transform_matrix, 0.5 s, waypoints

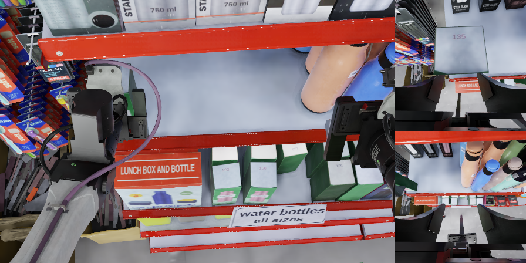R 240 -238 306, 86 -5 -51, -7 -100 -1, 87. L 388 157 122, 84 -9 -53, -11 -99 -1, 86. Camera 18 32 884, 38 -4 -93, -11 -99 0
right matrix: 0.507 -0.066 0.860 0.240 -0.039 -0.998 -0.053 -0.238 0.861 -0.006 -0.508 0.306; gripper: 0.087
left matrix: 0.530 -0.111 0.840 0.388 -0.067 -0.994 -0.088 0.157 0.845 -0.010 -0.535 0.122; gripper: 0.086

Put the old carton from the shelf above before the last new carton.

right matrix: 0.507 -0.065 0.860 0.240 -0.037 -0.998 -0.054 -0.238 0.861 -0.005 -0.508 0.306
left matrix: 0.518 -0.109 0.849 0.406 -0.059 -0.994 -0.092 0.155 0.854 -0.002 -0.521 0.117; gripper: 0.087
